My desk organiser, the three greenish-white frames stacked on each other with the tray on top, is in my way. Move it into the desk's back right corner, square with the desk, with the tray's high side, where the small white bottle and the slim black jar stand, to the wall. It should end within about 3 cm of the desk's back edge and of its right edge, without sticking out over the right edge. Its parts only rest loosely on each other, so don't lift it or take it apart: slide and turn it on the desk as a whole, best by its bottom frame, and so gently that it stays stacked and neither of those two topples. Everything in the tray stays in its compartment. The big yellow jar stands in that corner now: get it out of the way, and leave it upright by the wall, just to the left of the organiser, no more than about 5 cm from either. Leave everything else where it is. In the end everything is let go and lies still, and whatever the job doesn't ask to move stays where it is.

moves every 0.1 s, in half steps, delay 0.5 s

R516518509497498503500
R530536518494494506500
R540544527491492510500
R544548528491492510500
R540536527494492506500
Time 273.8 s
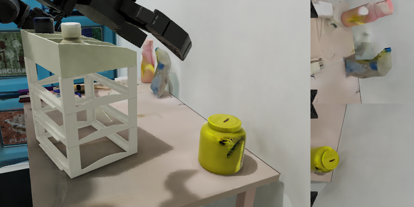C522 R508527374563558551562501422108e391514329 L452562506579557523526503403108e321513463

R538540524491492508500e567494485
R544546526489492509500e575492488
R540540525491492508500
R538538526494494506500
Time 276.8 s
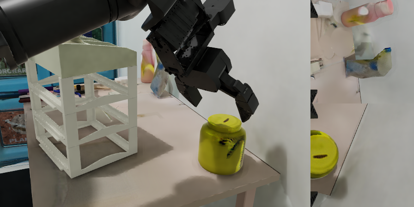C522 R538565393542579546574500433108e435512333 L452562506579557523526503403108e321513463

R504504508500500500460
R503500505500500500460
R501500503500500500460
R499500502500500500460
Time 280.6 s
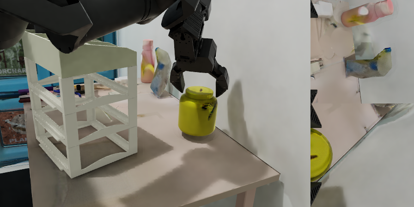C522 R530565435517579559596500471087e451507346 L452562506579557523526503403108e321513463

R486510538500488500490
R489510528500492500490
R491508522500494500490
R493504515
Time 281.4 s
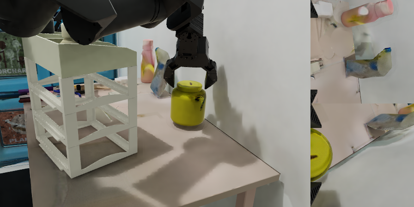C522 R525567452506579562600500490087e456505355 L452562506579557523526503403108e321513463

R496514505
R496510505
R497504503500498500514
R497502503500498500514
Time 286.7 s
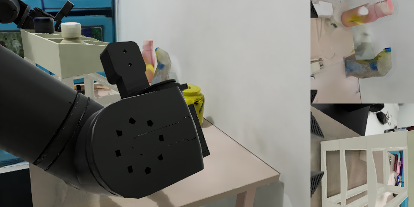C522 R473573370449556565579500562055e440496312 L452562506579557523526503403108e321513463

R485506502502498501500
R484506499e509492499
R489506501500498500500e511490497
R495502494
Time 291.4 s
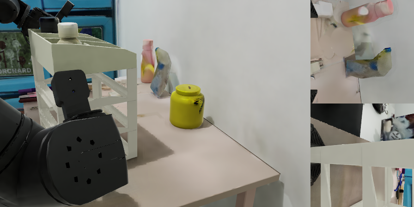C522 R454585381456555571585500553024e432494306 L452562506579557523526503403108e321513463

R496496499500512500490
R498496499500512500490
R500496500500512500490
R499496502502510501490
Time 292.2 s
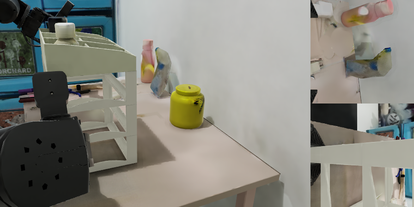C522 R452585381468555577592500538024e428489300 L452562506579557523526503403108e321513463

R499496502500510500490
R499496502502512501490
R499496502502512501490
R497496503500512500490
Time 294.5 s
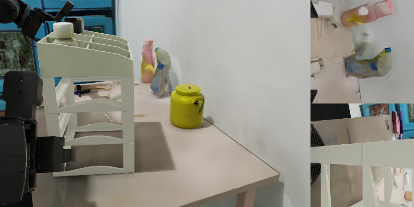C522 R450585382489555583599500512024e421483294 L452562506579557523526503403108e321513463

R494502505500510500490
R492502504500510500490
R494500505500510500490
R494500505500510500490
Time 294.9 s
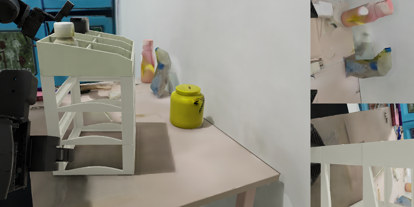C522 R449584383496554584600500505024e419482293 L452562506579557523526503403108e321513463

R494500506500512500490
R494502506500512500490
R494502506500510500490
R496500507500510500490
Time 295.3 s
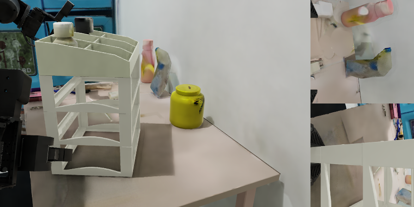C522 R449584384503554584600500497024e417481293 L452562506579557523526503403108e321513463

R496500507500510500490
R494500506500510500490
R494500506500510500490
R496500507500512500490
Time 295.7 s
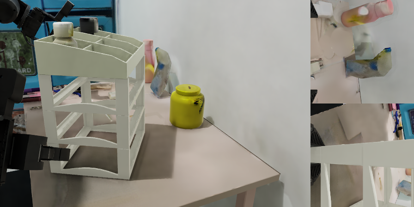C522 R448584385510554583599500488024e415481292 L452562506579557523526503403108e321513463

R496502507500512500490
R495502509500510500490
R495500509500510500490
R496500507500510500490
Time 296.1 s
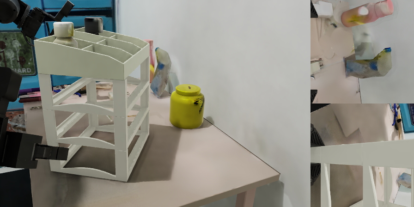C522 R448584386516554582598500481024e413481292 L452562506579557523526503403108e321513463

R495500509500510500490
R497500510500512500490
R495500509500512500490e471508506
R495500509500510500490
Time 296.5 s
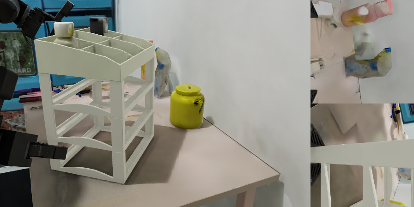C522 R448584388523554581596500472024e410481292 L452562506579557523526503403108e321513463

R498500508500510500490
R500502508500512500490
R497500510500512500490
R495500511500510500490
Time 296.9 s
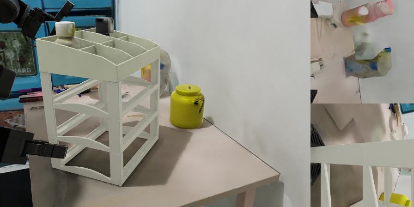C522 R448584389530555578593500464024e406482293 L452562506579557523526503403108e321513463

R495500511500510500490
R496500511500510500490
R496500511500510500490
R496500511500510500490
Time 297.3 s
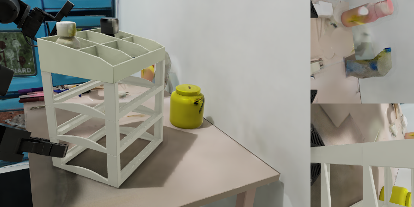C522 R448584390536555575590500456024e402484294 L452562506579557523526503403108e321513463

R496500511500510500490
R496500511500512500490
R496500511500512500490
R496500513500510500490
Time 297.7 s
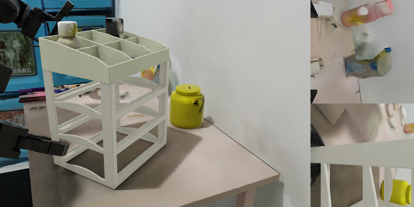C522 R448584392542555572586500449024e398485295 L452562506579557523526503403108e321513463

R498500514500510500490
R500500513501510498490
R502500513501510498490
R502500513500510500490
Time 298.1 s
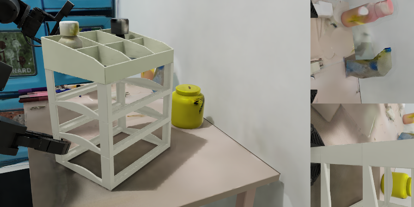C522 R449584394548555568581500442024e394487297 L452562506579557523526503403108e321513463

R502500513500510500490
R502500513500510500490
R502500513501510498490
R504500514501510498490e473514521
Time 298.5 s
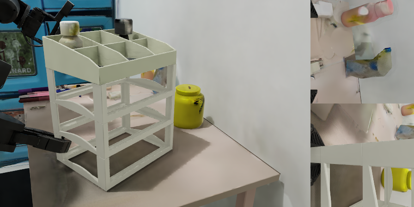C522 R449584395554555564577500436024e391489299 L452562506579557523526503403108e321513463

R504498514500510500490
R505498512500512500490
R505498510501512498490
R504500514501510498490
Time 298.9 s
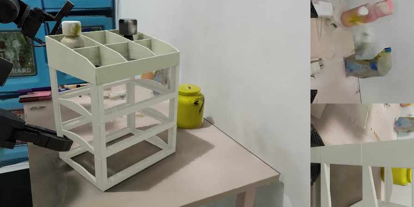C522 R450585397559555560571500430024e387491302 L452562506579557523526503403108e321513463

R505500516500510500490
R505498516500510500490
R504498514500510500490
R504498514501510498490
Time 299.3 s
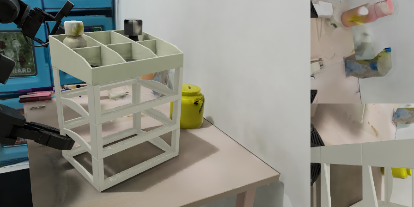C522 R451585399564555554565500424024e383493306 L452562506579557523526503403108e321513463

R506498514501510498490
R505498516500510500490
R508498515500510500490
R508498515501510498490
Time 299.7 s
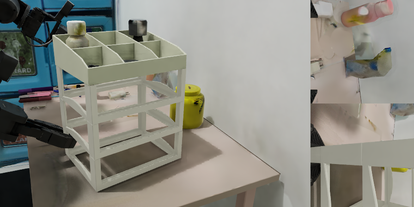C522 R452585401568555549559500419024e379496309 L452562506579557523526503403108e321513463

R506500514501510498490
R505498516501510498490
R504498514
R501498511
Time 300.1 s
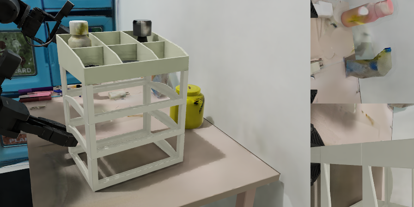C522 R454585403571555543552500415024e377498314 L452562506579557523526503403108e321513463

R500498506
R498498506
R498498506
R499498504
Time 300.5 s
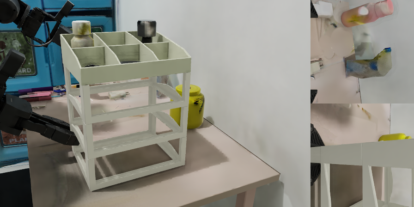C522 R455585404575555538545500411024e374500318 L452562506579557523526503403108e321513463

hold
hold
hold
hold
hold
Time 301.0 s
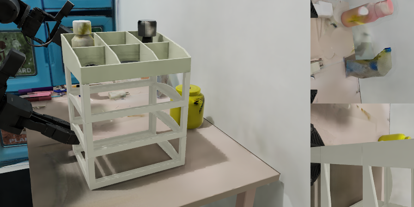C522 R455585405575554538545500411024e374501319 L452562506579557523526503403108e321513463

R502500501
R502502501
hold
R500504500
R500502500499500502517
R498502499499500502517
R499504497499500502515
R497508495499500502506
R497506497
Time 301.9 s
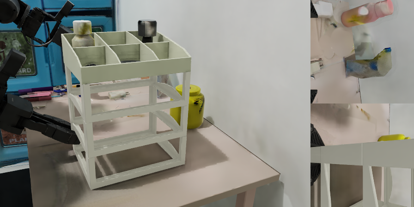C522 R455585405575554538545500411024e374501319 L452562506579557523526503403108e321513463

R499504497
hold
hold
R478486489500500500508
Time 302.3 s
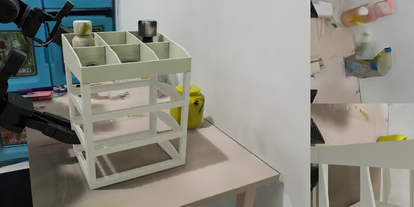C522 R455584406575554538545500411039e374501319 L452562506579557523526503403108e321513463

R458472479500500500508
R454470461501492498512
R460472446501482496509
R474480448499484497506
R494490446501480496500
R508494440506470494500
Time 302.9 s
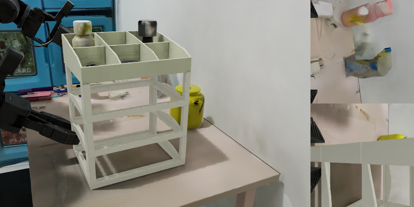C522 R453583404575554538545500411043e374499317 L452562506579557523526503403108e321513463

R513504445502478494500
R510504447502478494500
R510498440504470495500
R513504445499478496500
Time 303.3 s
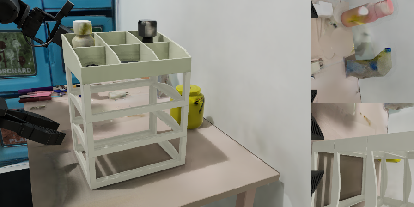C522 R447578395572552547554500416053e376490306 L452562506579557523526503403108e321513463

R512502454501476496500
R512502449503468497500
R527504439499464496500
R526502449499462497500
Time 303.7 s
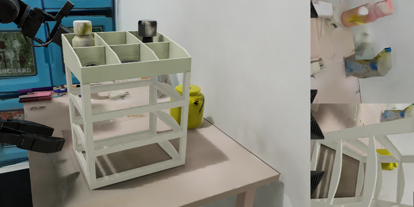C522 R449577385563546562569501428053e386484298 L452562506579557523526503403108e321513463

R527502452499462497500
R527502454499464497500
R526504456498464499500
R526502456498462499500
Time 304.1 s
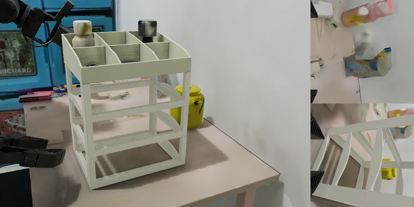C522 R451577374550544575583501444053e397480293 L452562506579557523526503403108e321513463

R529502454499462497500e532532518
R529502454499464497500e527542527
R536500465501468496500
R539500476499466496500
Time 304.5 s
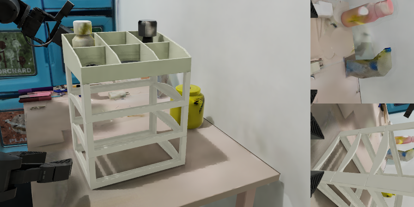C522 R456577365527544586595501470053e409480291 L452562506579557523526503403108e321513463

R541502502497466497500
R547500525497466497500
R531500522499480497500
R526500523499486496500
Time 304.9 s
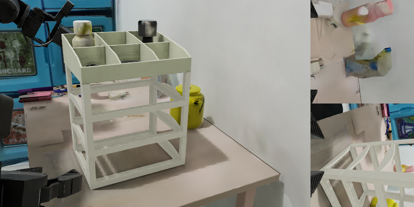C522 R459577355501544590600501499053e416486295 L452562506579557523526503403108e321513463

R512504521496480499500
R521500525499482497500
R519500520499484497500
R509502513498492499500
